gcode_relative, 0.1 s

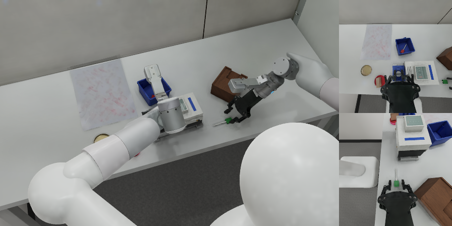R 507 -169 41, -3 65 -76, 100 5 1, 38. L 548 104 135, 62 5 -78, 8 -100 0, 18. Camera -76 235 1119, 51 -15 -84, -28 -96 0

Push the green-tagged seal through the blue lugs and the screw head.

T2 G91 G1 X-0.2 Y0.3 Z-2.4 A0.0 B0.0 C0.0 S0.0
